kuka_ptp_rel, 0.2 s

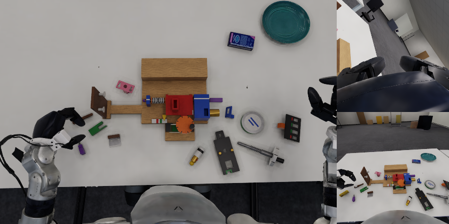R joints -11 -98 22 6 59 -28 -21, 317 -274 362, 58 82 -4, 46 -28 84, 22, tips -19 65 119, -19 102 118, -53 46 56. L joints 22 68 19 -24 -5 38 -35, 244 273 145, 2 -58 -82, 99 12 -6, 24, tips 7 68 123, 13 107 121, 51 52 62. Camera 147 23 832, 22 1 -98, 3 -100 0

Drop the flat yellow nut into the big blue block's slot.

R: GRIP(27.7)
L: PTP_REL {A1 1.74, A2 -3.19, A3 -2.81, A4 5.19, A5 5.48, A6 2.66, A7 6.97}
L: GRIP(30.2)
